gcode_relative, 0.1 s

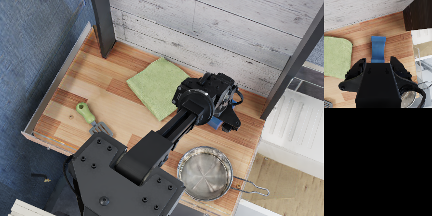R 343 -47 48, 13 -5 -99, -21 -98 2, 49. Camera 65 -77 770, 32 16 -93, 44 -90 0

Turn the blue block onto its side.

G4 P0
